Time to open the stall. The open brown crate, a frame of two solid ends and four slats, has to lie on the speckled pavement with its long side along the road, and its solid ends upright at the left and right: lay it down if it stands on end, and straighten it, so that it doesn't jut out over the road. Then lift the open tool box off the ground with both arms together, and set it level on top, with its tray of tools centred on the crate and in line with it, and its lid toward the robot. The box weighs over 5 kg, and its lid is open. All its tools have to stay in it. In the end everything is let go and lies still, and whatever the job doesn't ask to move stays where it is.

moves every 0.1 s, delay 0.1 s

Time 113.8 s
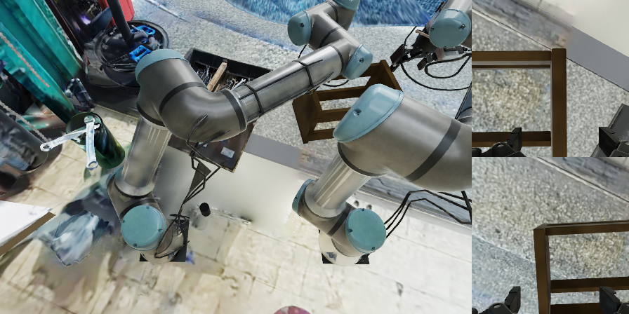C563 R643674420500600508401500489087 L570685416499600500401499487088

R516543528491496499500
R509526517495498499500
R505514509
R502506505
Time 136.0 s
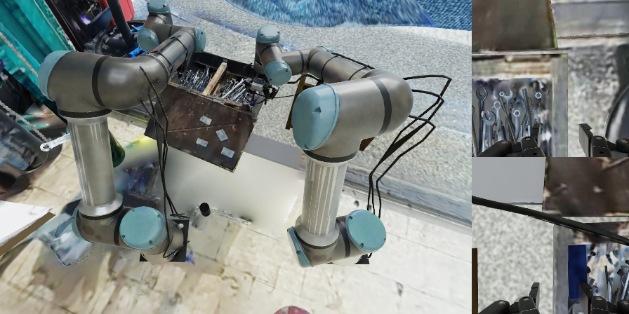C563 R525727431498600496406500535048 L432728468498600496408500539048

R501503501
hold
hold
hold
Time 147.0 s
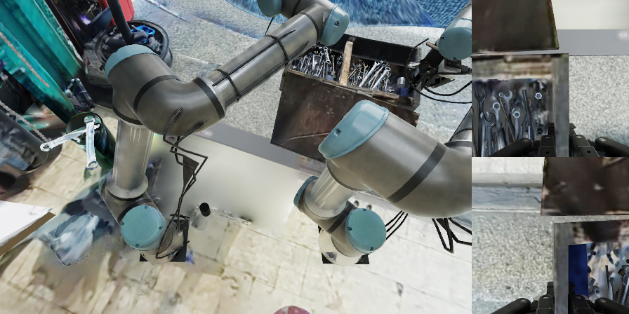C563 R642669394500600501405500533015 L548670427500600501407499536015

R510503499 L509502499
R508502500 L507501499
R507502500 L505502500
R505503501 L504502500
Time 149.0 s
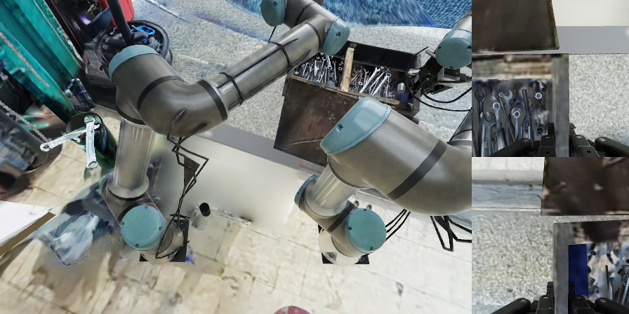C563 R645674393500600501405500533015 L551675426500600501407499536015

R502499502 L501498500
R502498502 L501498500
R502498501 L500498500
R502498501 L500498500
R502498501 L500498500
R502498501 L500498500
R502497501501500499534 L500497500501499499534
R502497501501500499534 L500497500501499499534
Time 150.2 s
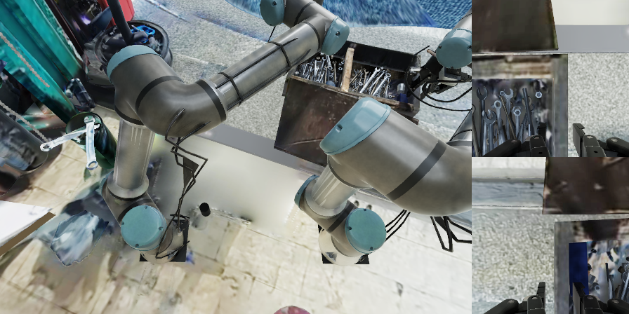C563 R646672393501600502405501533049 L551673427501600502406500535048

R499446500 L501447500
R499439500 L501441500
R499446500 L501447499
R499454500 L500455499
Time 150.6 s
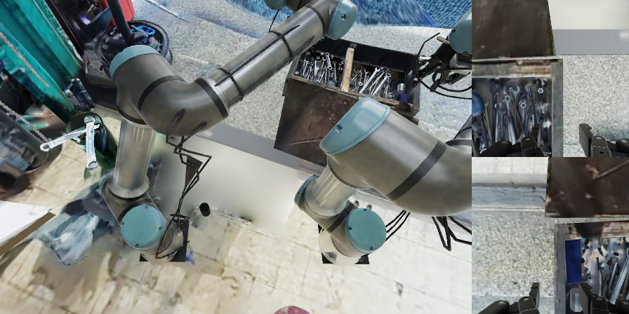C563 R646659393501600502406501533048 L551660427501600502406500535049

R499470500 L500470499
R499481500 L500482499
R499490500 L501491499
R499495500 L501496499
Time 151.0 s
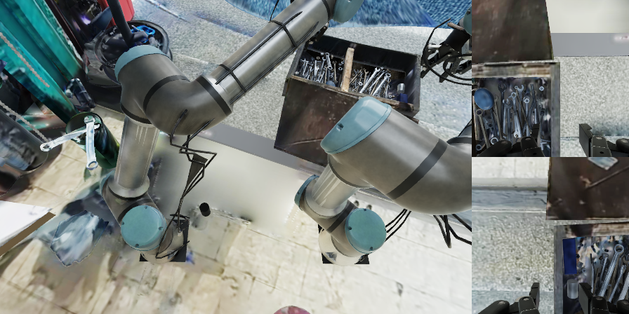C563 R646652393501600502406501533048 L551653427501600503406500535049

R499498500
hold
L501502500
L501502500
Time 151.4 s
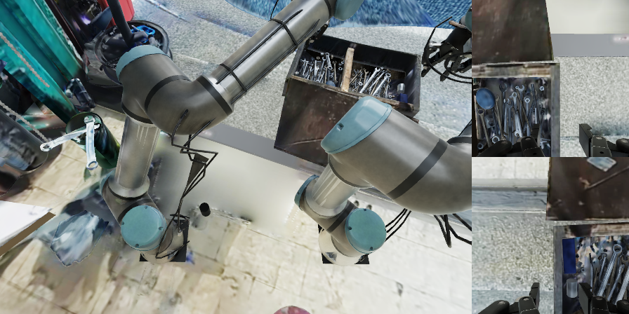C563 R645651393501600502406501533048 L551652426500600502406500535049

L501502500
hold
hold
hold
hold
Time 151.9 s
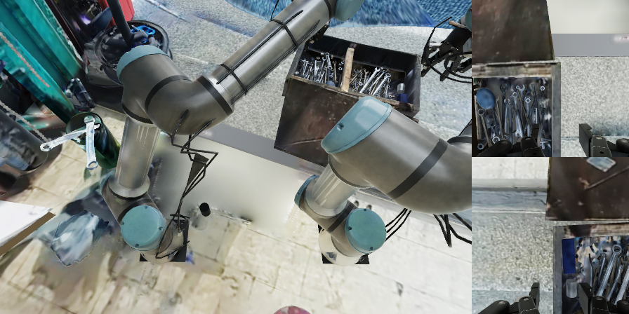C563 R645651393501600502405501533048 L551652426501600502406500535049

hold
hold
hold
hold
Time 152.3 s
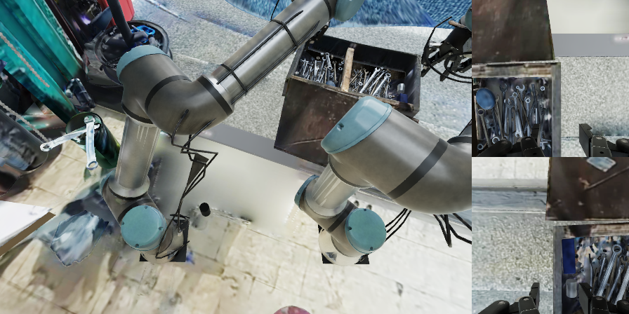C563 R645651393501600502405501533048 L551652426501600502406500535049

hold
hold
hold
hold
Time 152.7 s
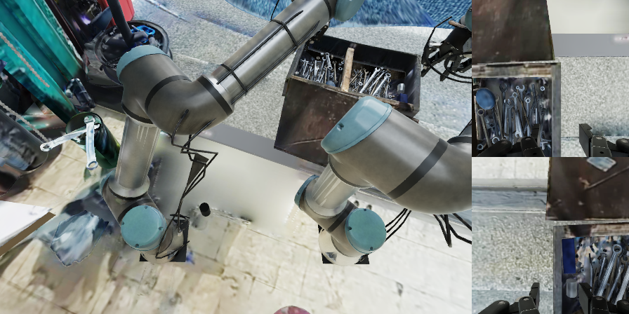C563 R645651393501600502405501533048 L551652426500600502406500535049

hold
hold
hold
hold
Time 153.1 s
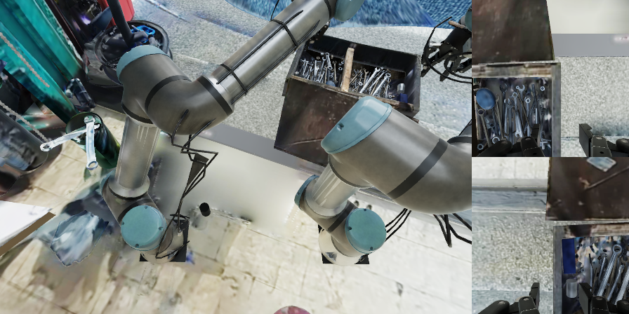C563 R645651393501600502405501533048 L551652426501600502406500535049

done
